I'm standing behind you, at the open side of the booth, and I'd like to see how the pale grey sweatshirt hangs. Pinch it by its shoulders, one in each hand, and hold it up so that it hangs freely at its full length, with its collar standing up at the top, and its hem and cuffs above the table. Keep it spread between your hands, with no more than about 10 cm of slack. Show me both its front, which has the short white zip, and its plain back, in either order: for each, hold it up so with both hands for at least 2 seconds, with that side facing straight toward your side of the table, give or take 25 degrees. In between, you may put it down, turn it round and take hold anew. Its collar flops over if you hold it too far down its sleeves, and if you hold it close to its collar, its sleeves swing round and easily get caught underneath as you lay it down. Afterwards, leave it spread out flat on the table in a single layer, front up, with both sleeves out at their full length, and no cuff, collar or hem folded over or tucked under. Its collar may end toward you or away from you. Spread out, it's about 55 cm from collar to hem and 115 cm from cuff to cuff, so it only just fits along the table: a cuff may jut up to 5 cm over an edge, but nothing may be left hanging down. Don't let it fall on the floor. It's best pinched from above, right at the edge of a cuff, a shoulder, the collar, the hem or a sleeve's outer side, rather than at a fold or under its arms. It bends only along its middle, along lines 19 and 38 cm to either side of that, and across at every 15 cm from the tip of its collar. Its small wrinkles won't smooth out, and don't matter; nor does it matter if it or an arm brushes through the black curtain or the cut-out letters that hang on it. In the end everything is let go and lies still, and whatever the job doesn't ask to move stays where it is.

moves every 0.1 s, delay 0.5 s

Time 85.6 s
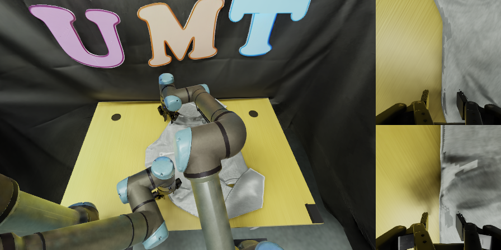C553 R469723426498600496589500455044 L475722314498600502586501552044

R500496500500504500500 L500496500
R501493500500509500500 L500492500500501500500
R502486500500516500500 L498486500500502500500
R504482500500520500500 L496484501500503500500
R507481500500523500500 L494483502500504499500
R508483499500523500500 L493484502500504499500
R510483498500523500500 L491486503500504499500
R511484497500522500500 L490486503500503500500
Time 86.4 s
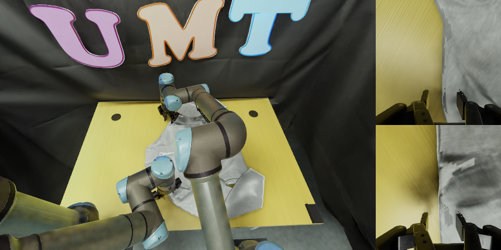C553 R469722425498600495586500449044 L475720314498600502586501551044

R512486496500523500500 L488488505500504500500
R512487495500523500500 L488488506500504500500
R513488494500522500500 L488490508500504500500
R513488493500521500500 L488490508500503500500
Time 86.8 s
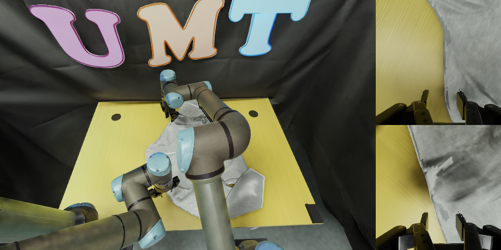C553 R471717425497600496569499428044 L473715314498600502588500547044

R510492495500515500500 L491494506
R509493495500515500500 L491494506500503500500
R510493494500515500500 L491495507500503500500
R510493493500515500500 L491494508500503500500
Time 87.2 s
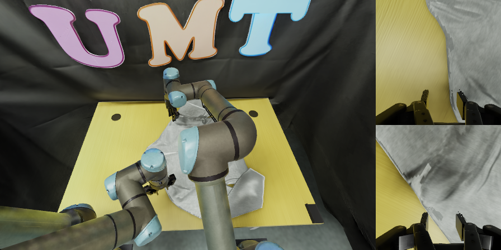C553 R475712423496600497546499411044 L468710316498600502590501543044

R510493493500514500500 L491495508500503500500
R510493492500515500500 L490495509500503500500
R510493492500515500500 L491496509
R509494491500515500500 L491496510500503500500
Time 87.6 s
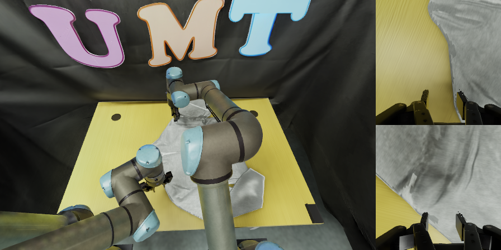C553 R479710421496600497527498404044 L465708318498600502592501540044

R510495491500515500500 L491496511500503500500
R510494491500515500500 L490496511500503500500
R510494491501515500500 L491497511500503500500
R509495489501515500500 L491497511500503500500
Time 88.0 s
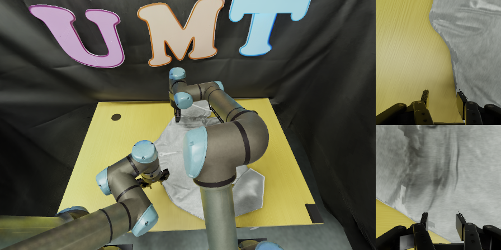C553 R482708418496600498509498400044 L461706321498600502593501537044

R510495488500515500500 L491497512500503500500
R509495489500515500500 L491497512500503500500
R509495488500515500500 L491498513500503500500
R509496488500515500500 L491498513500503500500
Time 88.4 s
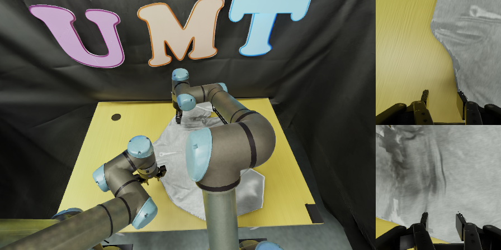C553 R486707415495600498490498400044 L458705324499600502594501534044

R509495487500515500500 L492498514500503500500
R509496487500515500500 L493498514500504500500
R508496486500516500500 L493498515500503500500
R506497492500510500500 L495499510
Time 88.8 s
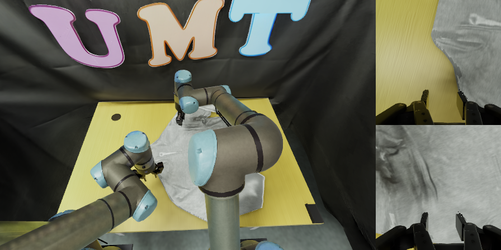C553 R489706411495600499472498404044 L455704328499600502595501530044

R505497491500510500500 L495499510500502500500
R506497490501510500500 L495499511
R508497485501515500500 L494498516500503500500
R506497491501510500500 L496499511
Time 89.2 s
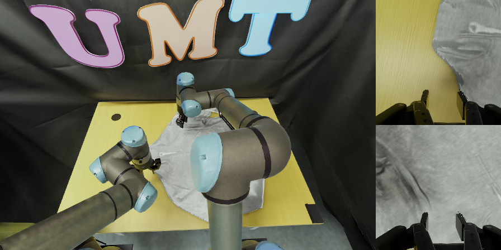C553 R492705406495600500455497411044 L452703333499600502597501526044

R505497490500510500500 L496499511500503500500
R505497490500511500500 L495500512500503500500
R507497485500514500500 L494499516500503500500
R505497490500510500500 L496500511
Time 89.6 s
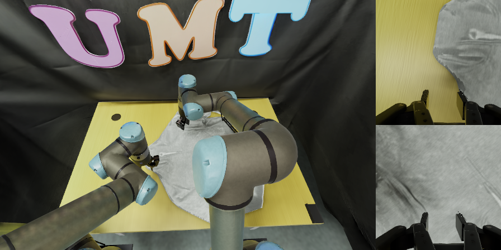C553 R494705402495600500443498418044 L450703337499600502597501524044

R505498489500510500500 L497499511500502499500
R504498489500511500500 L496500513500503500500
R506498485500514500500 L495499517500504500500
R504497489500511500500 L496500512
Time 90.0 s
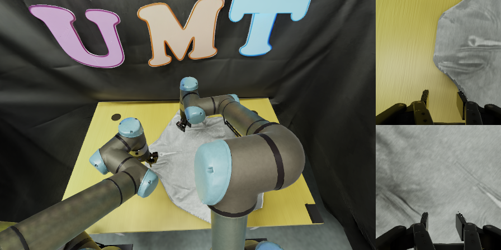C553 R496704398496600501432498427044 L448703341499600502598501520044

R504498488500511500500 L496500512500502500500
R504498488500511500500 L496500513499502500500
R505498485500513500500 L496499517500503500500
R504497489501511500500 L497500512
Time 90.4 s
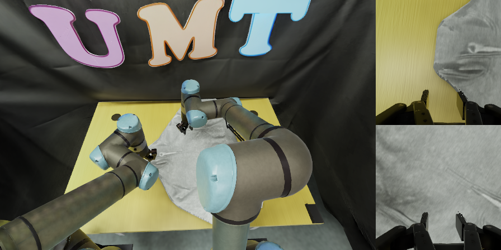C553 R498704393496600501422497437044 L446702346499600502598500518044

R503498488501511500500 L498500512500502500500
R503498487500511500500 L497500514500502500500
R503498484500513500500 L497500517500503500500
R503498488500511500500 L497500513
